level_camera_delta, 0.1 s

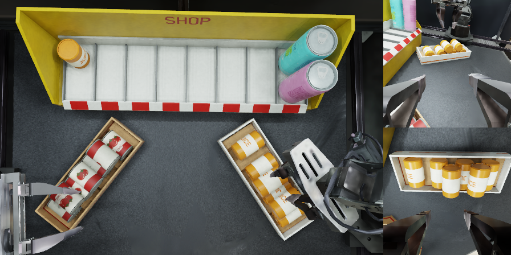R 186 549 -81, -23 96 -13, 55 2 -83, 48. L -187 515 -117, 96 26 8, 12 -15 -98, 53. Camera 708, 3 100 5, 100 -3 0

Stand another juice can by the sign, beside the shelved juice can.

R503542494496501498499 L500500500500500500500
